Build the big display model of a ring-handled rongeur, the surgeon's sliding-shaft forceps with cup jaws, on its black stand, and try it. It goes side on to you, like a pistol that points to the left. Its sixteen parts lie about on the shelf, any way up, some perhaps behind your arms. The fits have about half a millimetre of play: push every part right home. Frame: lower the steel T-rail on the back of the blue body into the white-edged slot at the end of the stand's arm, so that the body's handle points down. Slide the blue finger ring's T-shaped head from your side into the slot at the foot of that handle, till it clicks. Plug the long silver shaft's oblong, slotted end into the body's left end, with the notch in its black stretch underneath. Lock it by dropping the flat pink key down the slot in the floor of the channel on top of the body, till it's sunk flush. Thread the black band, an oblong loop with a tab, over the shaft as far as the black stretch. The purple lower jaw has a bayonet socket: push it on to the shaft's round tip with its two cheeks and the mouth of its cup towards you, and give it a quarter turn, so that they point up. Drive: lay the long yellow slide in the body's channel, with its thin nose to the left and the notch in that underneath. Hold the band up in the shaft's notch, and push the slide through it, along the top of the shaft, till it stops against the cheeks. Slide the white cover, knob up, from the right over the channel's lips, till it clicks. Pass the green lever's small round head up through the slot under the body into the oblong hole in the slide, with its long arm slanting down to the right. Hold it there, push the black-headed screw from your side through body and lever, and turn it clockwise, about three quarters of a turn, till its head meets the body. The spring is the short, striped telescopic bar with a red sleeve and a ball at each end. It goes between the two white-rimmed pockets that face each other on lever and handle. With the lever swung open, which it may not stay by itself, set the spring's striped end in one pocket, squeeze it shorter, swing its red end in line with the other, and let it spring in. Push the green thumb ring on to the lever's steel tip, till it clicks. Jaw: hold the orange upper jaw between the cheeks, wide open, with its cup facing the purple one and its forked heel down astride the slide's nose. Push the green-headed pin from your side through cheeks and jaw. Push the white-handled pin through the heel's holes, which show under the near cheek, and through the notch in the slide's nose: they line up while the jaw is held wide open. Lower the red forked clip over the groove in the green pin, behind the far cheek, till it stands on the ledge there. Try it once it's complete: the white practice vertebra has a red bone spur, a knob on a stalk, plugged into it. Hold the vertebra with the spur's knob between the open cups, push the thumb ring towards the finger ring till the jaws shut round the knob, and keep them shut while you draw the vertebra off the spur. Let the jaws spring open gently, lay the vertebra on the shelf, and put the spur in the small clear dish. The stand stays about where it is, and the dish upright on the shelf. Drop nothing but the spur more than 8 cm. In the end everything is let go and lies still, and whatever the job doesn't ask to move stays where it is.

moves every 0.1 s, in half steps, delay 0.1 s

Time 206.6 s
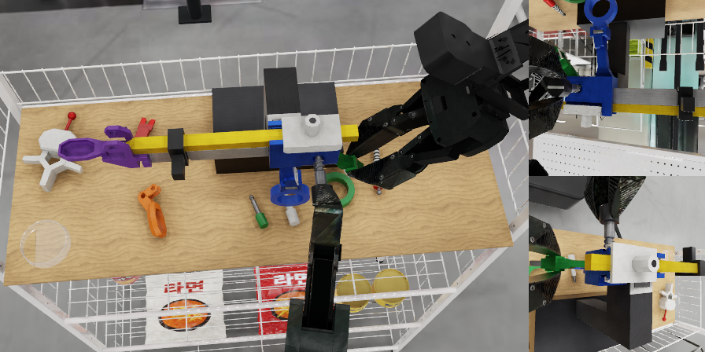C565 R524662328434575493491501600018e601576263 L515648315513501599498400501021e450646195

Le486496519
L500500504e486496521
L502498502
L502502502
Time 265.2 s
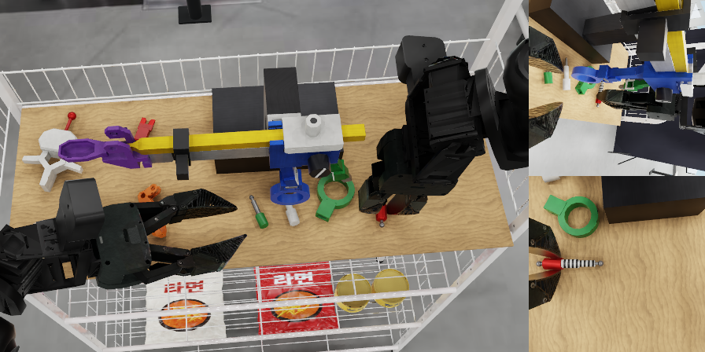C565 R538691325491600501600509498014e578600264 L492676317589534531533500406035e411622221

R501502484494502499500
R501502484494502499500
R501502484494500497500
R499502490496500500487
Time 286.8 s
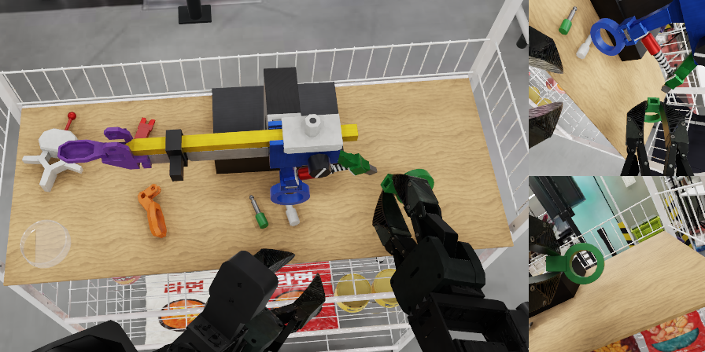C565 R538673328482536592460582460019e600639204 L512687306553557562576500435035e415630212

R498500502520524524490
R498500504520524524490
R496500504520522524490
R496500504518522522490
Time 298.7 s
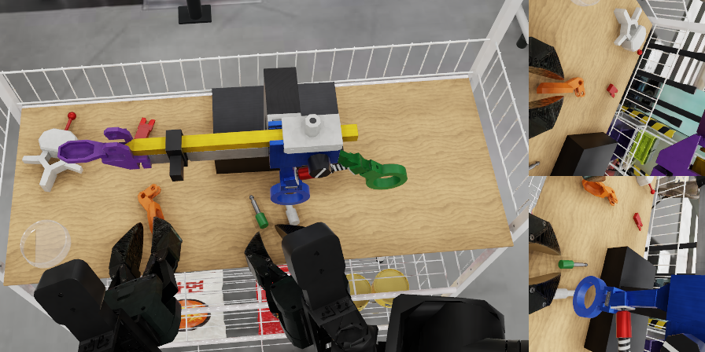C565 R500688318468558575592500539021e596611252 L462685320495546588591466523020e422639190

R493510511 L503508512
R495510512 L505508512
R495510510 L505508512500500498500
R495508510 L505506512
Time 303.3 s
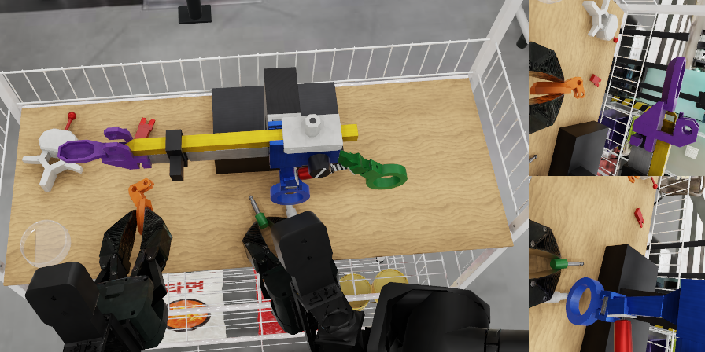C565 R499691322469558575592500538011e592613253 L461675320501538593597478508013e414634189

L494472475514524527490
L494472475514524525490
L494470477516526525490
R500478496 L494472475516526527490
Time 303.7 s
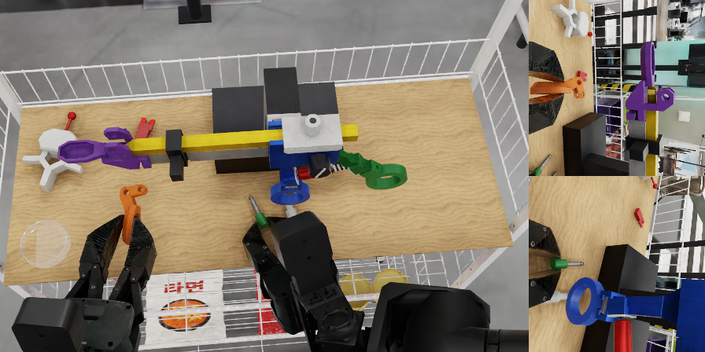C565 R499691322469558575592500538011e592613253 L459669315511528595599498490013e404626187

R501458494 L492472477516524527490
R489440489499506516490 L494472479516524527490
R475432484495510530490 L492472481516522527490
R483460486496506520490 L495484490509512517490
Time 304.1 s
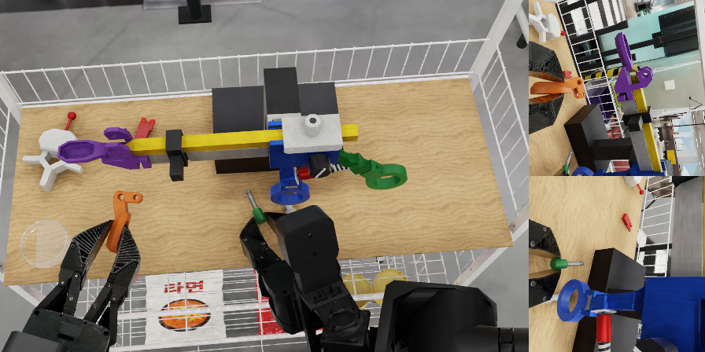C565 R497683320467557575593506536011e595611253 L458663311522520595594520473013e396618185

R479468486496506522490 L495484492509514517490
R473462484493510532490 L493476489512520523490
R464456477491510539490 L484470495515520529490
R464456477491512539490e503538468 L484470497517520532490e480466498
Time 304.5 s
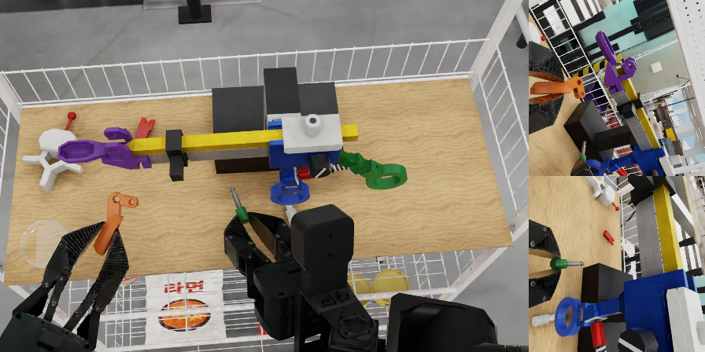C565 R492674317460552575592526531011e597613251 L456659309531517593586537465013e391610185

R464456477493512538490e499542466 L484468501517520530490
R462456477492512539490 L480472500517518530490
R460454476492510539490 L480472502517518532490
R462454475491510539490 L482470504517518532490
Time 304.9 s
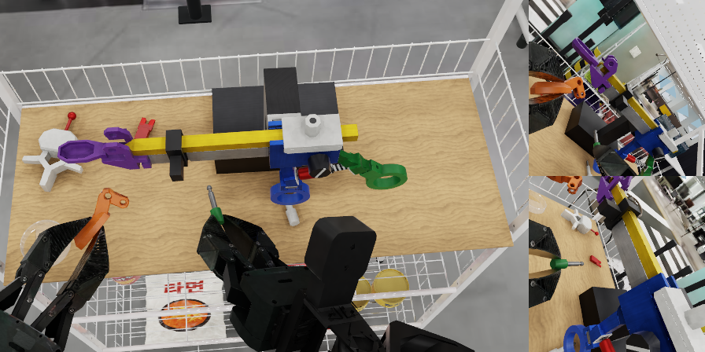C565 R485666313454545576585548523011e596619245 L454653308540514591572557460013e387604186

R462454475491510539490 L482466504517518530490
R460454476491510539490 L482468502517518530490
R460456478493512538490 L480468504519518532490
R461454483493512538490e463542463 L482468504519518532490
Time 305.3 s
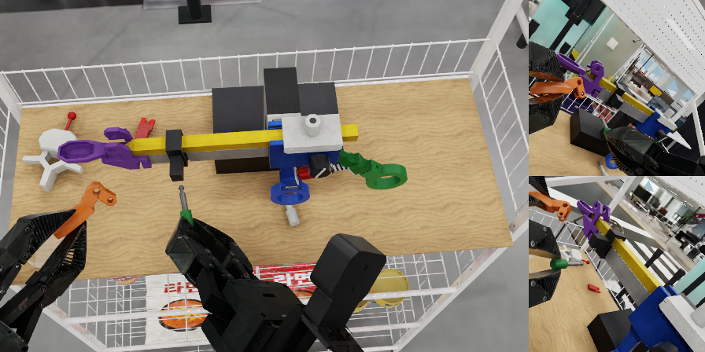C565 R477655308448534578567573513011e592627240 L451647308551513585549577460013e384596187

R459454486492510539490e457542460 L480468504517518532490
R462454495492512539490 L482468504517518530490
R459458504495512538490 L482466504517520530490
R459460512497510536490 L480468502517520532490
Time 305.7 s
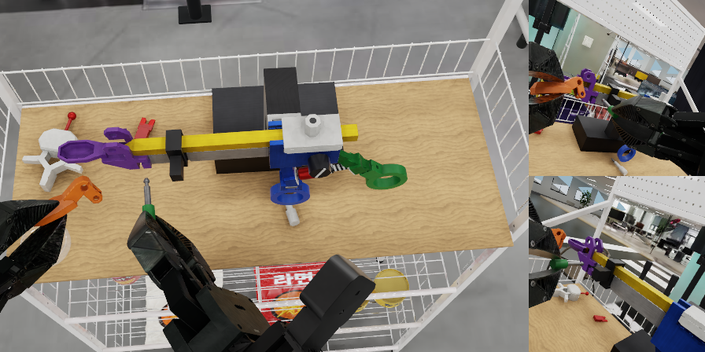C565 R468645306445522581545589506011e583634234 L448641307559515579524590465013e382589189

R469472515498508528490 L477466506519518532490
R477480512496506520490 L481466506519518530490
R489492507497504510490 L485466509517518532490
R498498504 L487466513517518532490
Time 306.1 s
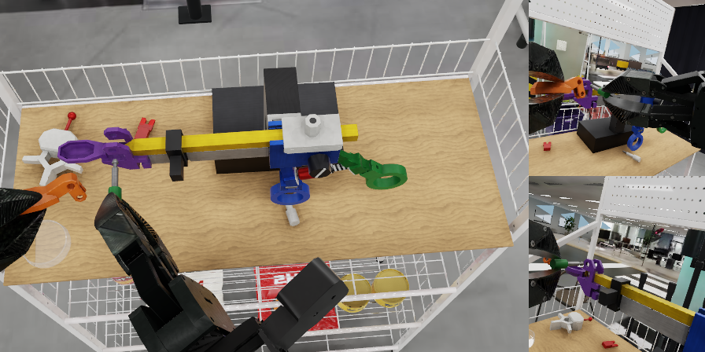C565 R462639308446514583529596503011e574637231 L445635307567519572499597475013e381585190

R502504502 L498464520517518532490
L504466526515518531490
L517464536515518529490
L520464542516516527490
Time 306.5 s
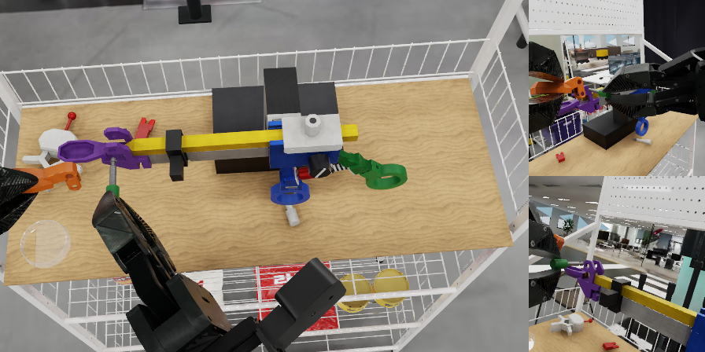C565 R462638308446514583528596503011e574637231 L446631309570528565476596485013e382586192

L515472531511510517490
L511476529507508513490
Re501494512 L512486525505508514490
Re501492512 L514484523507506513490
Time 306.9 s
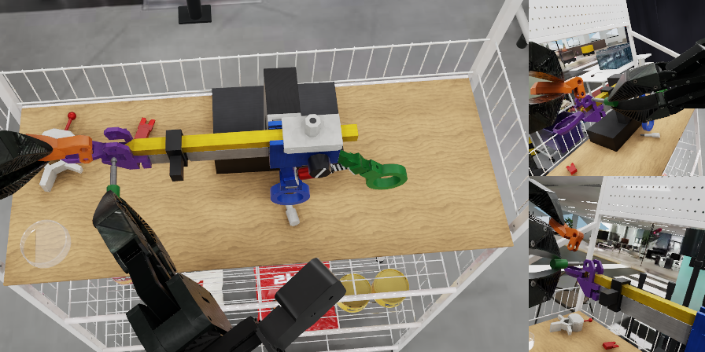C565 R462639308446514583528596502011e573637231 L450626316572535560459591496013e385593200

L510488519505504510490
L511492515503506508490
L507494513502504504490
L505498512502502504490
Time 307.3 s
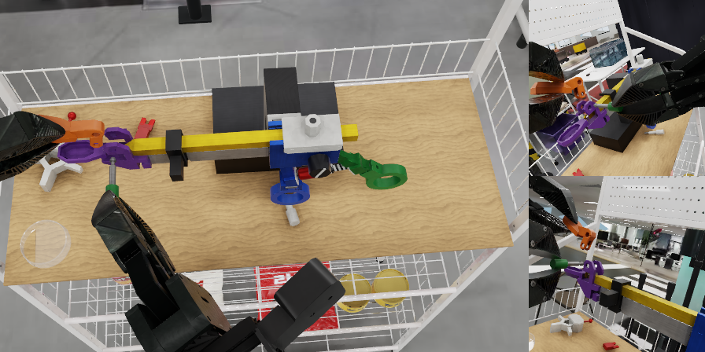C565 R462638308446514583528596502011e573636232 L452625319572538559453588500013e386595205

L505504510503502506490
L507504511503504508490
L507502511501504506490
L503500508
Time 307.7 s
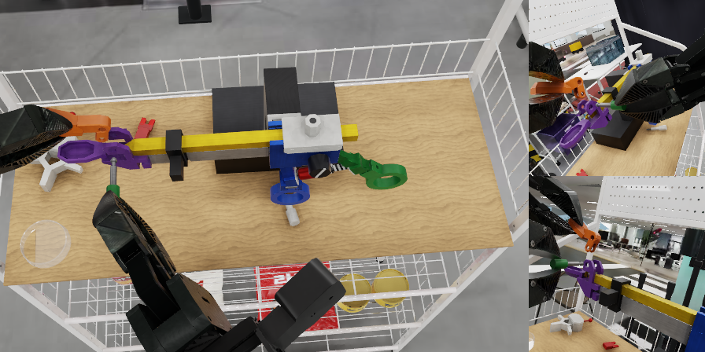C565 R462639308446514583528596502011e573636232 L453625321571540558449586503013e388597208

hold
hold
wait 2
L498502502502502496490
L496504504505504492490
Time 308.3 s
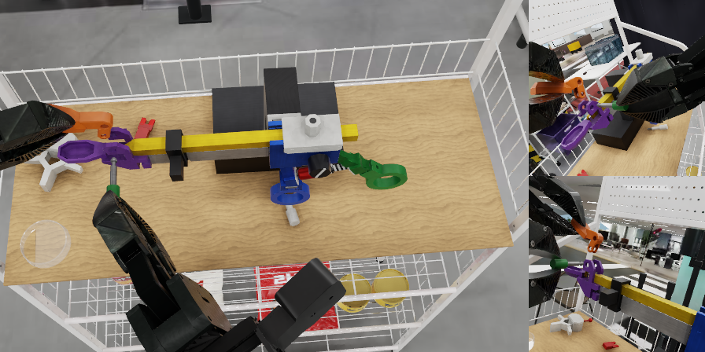C565 R462639308446514583528596502011e573636232 L454625322571540557449586503013e388597209

L494510503503504492490
L496512504502504496490
L496512504502502496490
L498506502
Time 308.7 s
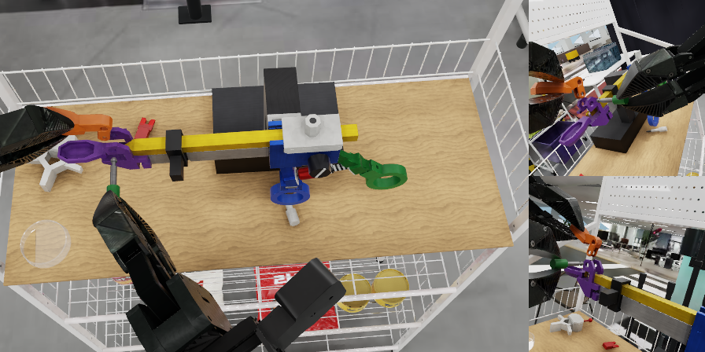C565 R462639308446514583528596502011e573636232 L453627323575536556452588507013e389598210

L498504500
hold
hold
L502506500
L502510500502502500490
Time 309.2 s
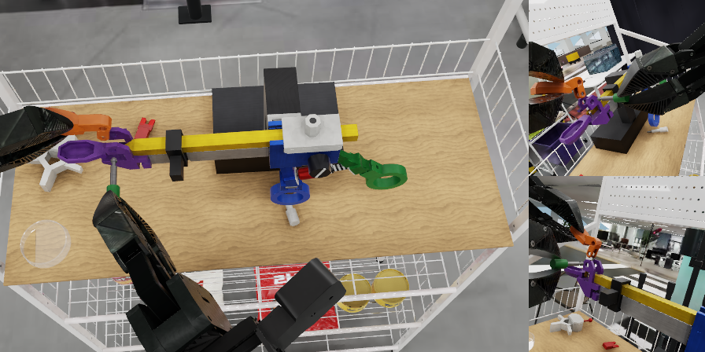C565 R462639308446514583528596502011e573636232 L453628323575535556453588507013e390599210

L500514500
L500512500
L500508500
L500504500
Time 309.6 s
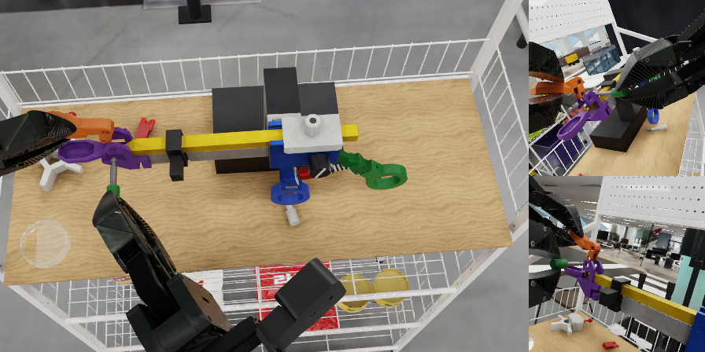C565 R462639308446514583528596502011e573636232 L453630323575535556453588509013e390600211

hold
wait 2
L502510498
L502516498
L502516498
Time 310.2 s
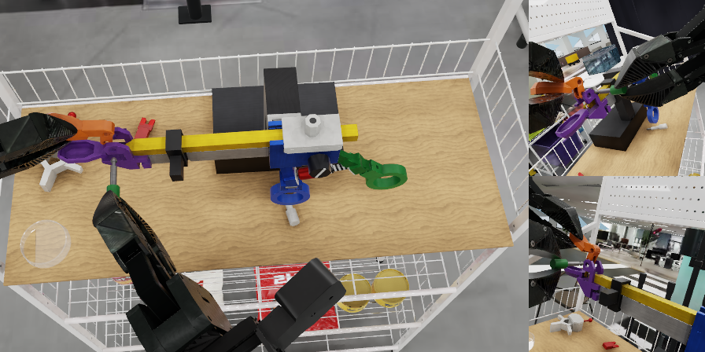C565 R462639308446514583528596502011e573636232 L453631323575535556453588508013e390600211

L502512500
L500514500
L500514500
L500514500
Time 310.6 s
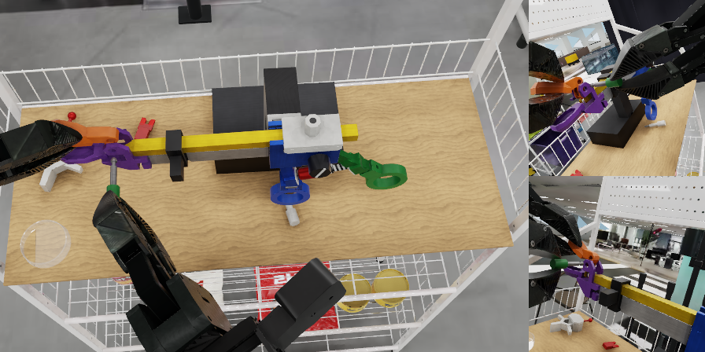C565 R462639308446514583528596502011e573636232 L453634323575535556453588509013e390601211

L500508500
L500504500
hold
hold
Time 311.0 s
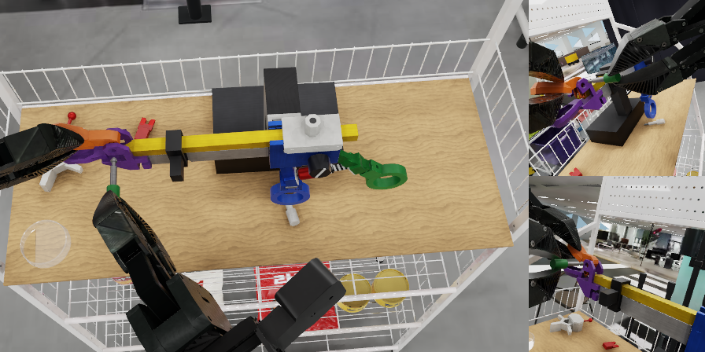C565 R462639308446514583528596502011e573636232 L453635323575535556453588508013e391601211

R497502506500502500490 L500504500
R495504510500504500490 L500506502
R491504511500506500490 L500508502
R493500509 L498504500
R498500504
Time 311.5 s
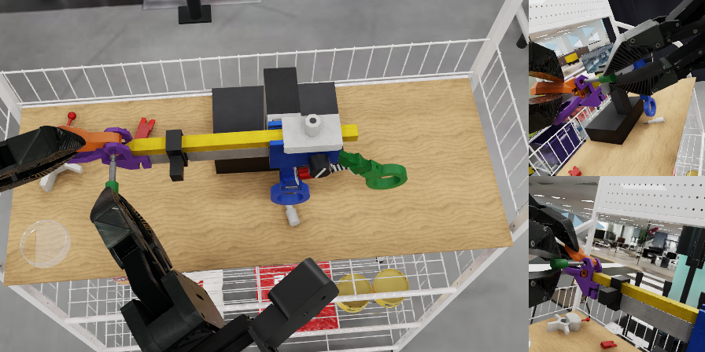C565 R461640310448514584528596501011e571636232 L453636323575535556453588508013e391602211

hold
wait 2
R499498506
R499498512
R497498514
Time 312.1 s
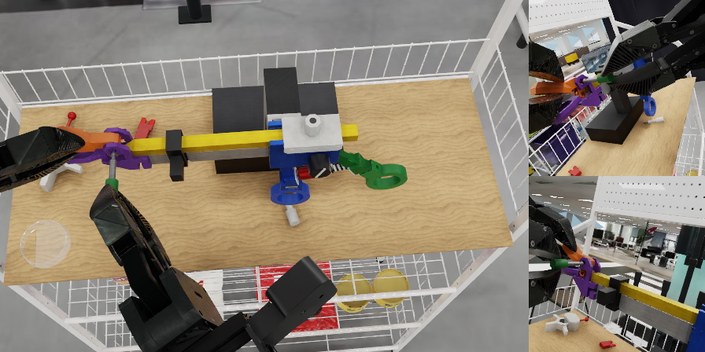C565 R461640311449514585528596501011e570636232 L453636323575535556453588508013e391602211

R499496514
R499498510
R500500504
hold
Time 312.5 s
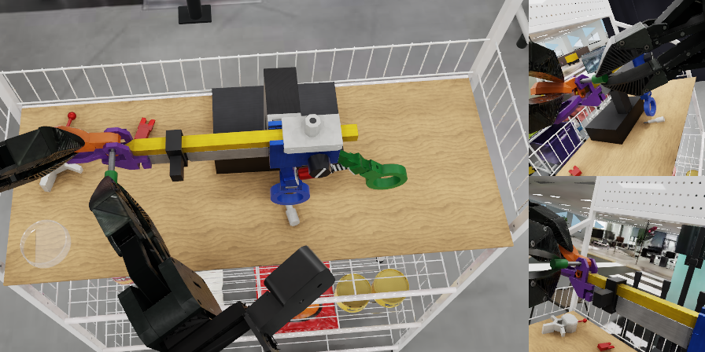C565 R461639313449514585528596501011e570636233 L453636323575535556453588508013e391602211

hold
R500498502500500504490
R500498504499500506490
R500500504499500508490
R500500504499500510490
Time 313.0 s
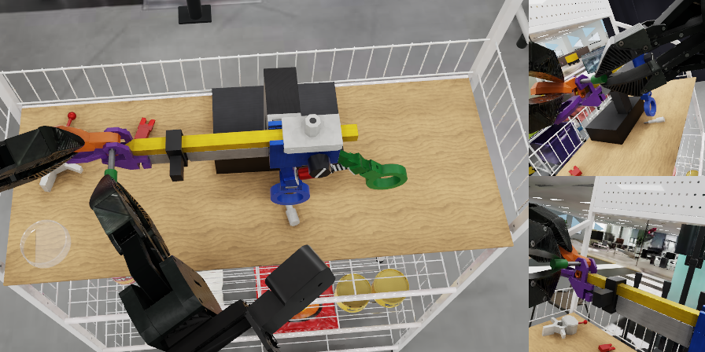C565 R460639313448513585526597501011e570636232 L453636323575535556453588508013e391602211

R500498502499500512490
R500498502499500512490
R500500502501500510490
R500500502501500510490
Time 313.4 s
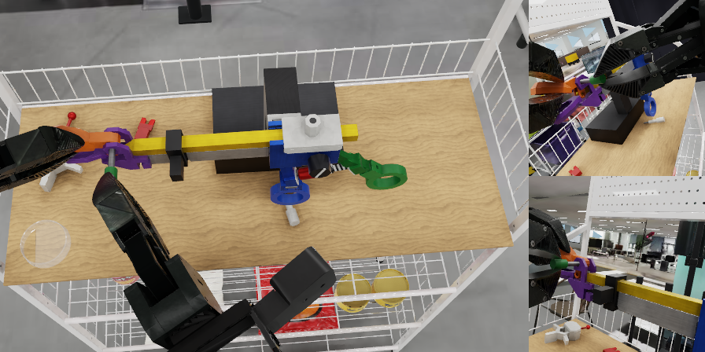C565 R460639314447509584519598501011e570637230 L453636323575535556453588508013e391602211

R500498502499500510490e498500502
R500498502499500510490e500498504
R500498502499500510490
R500498502499500510490
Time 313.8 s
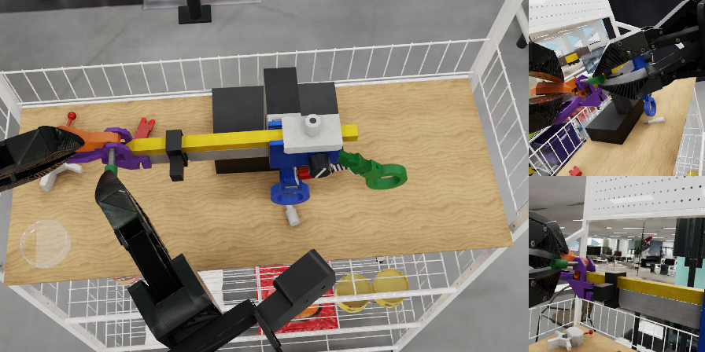C565 R460639314447506585512599500011e570637230 L453636323575535556453588508013e391602211

R500498502499500508490
hold
hold
hold
